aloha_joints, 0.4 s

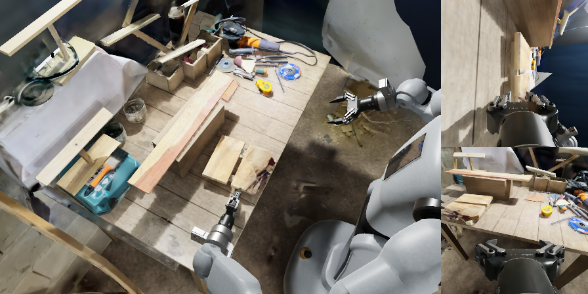R joints -120 74 70 134 19 -31 -36, 303 -343 117, 79 20 -57, 25 -97 0, 102. L joints 8 -36 74 -69 -125 41 43, 473 107 44, 13 -94 -31, 4 -31 95, 39. Camera 290 566 1130, 26 -47 -84, -88 -47 -1
[0.132, -0.623, 1.295, -1.211, -2.189, 0.717, 0.754, 0.38, -2.102, 1.286, 1.226, 2.347, 0.338, -0.550, -0.637, 1.00]

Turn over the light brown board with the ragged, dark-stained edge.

[0.114, -0.678, 1.344, -1.203, -2.243, 0.677, 0.726, 0.38, -2.102, 1.286, 1.226, 2.347, 0.338, -0.550, -0.637, 1.00]
